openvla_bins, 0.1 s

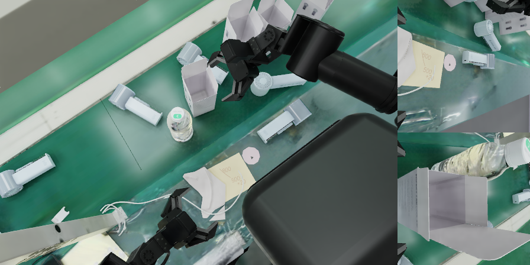R 44 -130 873, -67 41 61, -38 -90 19, 98. L 12 182 805, 63 -41 66, 65 75 -15, 98. Camera 950, 0 -20 -98

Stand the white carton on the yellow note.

126 129 128 128 128 128 234 128 128 128 128 128 128 235
